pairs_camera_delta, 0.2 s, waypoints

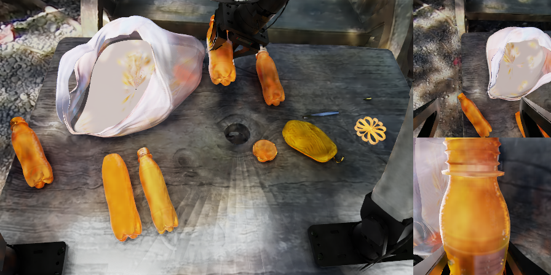R 29 -181 603, -51 36 78, 86 17 48, 46. L -334 -147 375, 7 -19 98, 100 5 -6, 86. Camera 550, 3 -51 -86

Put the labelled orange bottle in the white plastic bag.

R: position x=-57 y=-8 z=-73 rotation rx=-0.9 ry=-4.2 rz=+14.6 grip=-10 | L: position x=+61 y=+42 z=+16 rotation rx=+10.5 ry=+13.0 rz=+3.1 grip=-10
